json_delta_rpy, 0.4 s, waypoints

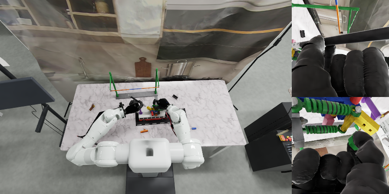R 449 -47 212, -7 87 -49, -100 -5 6, 8, tips 11 -153 191, -3 -156 181, -12 -132 120, 20 -127 119, 24 -145 107. L 427 73 308, 71 -32 -63, 7 -86 51, 8, tips -4 149 203, -2 159 188, -15 134 118, 3 130 110, 11 131 104. Camera -185 2 1382, 52 1 -85, -2 -100 -2

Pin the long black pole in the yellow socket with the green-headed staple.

{"right": {"grip": 0.00, "thumb": {"thumb_x": -0.4, "thumb_y": -0.4, "thumb_z": 0.0}, "index": {"index_x": -0.1, "index_y": -0.3, "index_z": 0.2}, "ring": {"ring_x": 0.1, "ring_y": 0.0, "ring_z": 0.1}}, "left": {"position": {"x": -1.4, "y": -9.4, "z": -10.9}, "rotation": {"roll": -0.1, "pitch": -0.3, "yaw": -0.5}, "grip": 0.00, "thumb": {"thumb_x": -0.2, "thumb_y": 0.0, "thumb_z": 0.0}, "index": {"index_x": 0.0, "index_y": 0.1, "index_z": 0.1}, "ring": {"ring_x": -0.1, "ring_y": 0.0, "ring_z": -0.1}}}
